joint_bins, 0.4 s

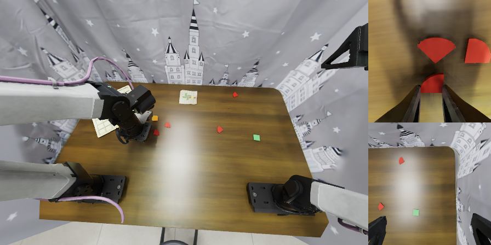R joints -13 75 91 -79 -6 -11, 277 -358 299, 46 0 -89, -2 -100 -1, 90. L joints -35 89 43 -46 0 -27, 179 185 23, -3 2 -100, -13 -99 -2, 23. Camera 30 -3 480, 45 4 -89, 5 -100 -2

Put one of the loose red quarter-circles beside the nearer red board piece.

128 128 128 128 128 128 255 164 129 141 117 128 137 36
